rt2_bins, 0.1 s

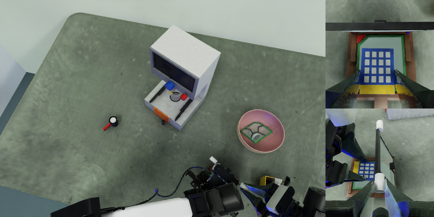R 282 -201 90, 37 72 -58, 86 -50 -7, 12. L 279 -123 29, 44 -22 -87, -50 -86 -3, 43. Camera 159 7 787, 40 10 -91, 24 -97 -1

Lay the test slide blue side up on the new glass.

0 128 128 128 128 128 128 237 128 128 128 128 129 128 255
